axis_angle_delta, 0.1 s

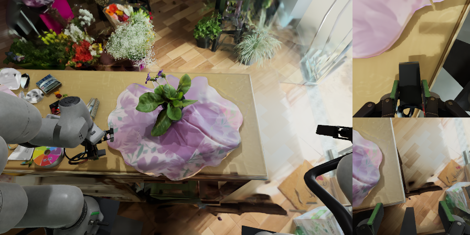R 351 -442 411, 49 -1 -87, 0 -100 1, 85. L 253 412 49, -23 -1 -97, -87 -44 21, 36. Camera 11 -18 976, 47 9 -88, 18 -98 0

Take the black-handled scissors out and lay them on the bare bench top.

left position: 2.7 2.6 -0.3; rotation: 0.14 -0.20 0.97 19.6; gripper: 0.0
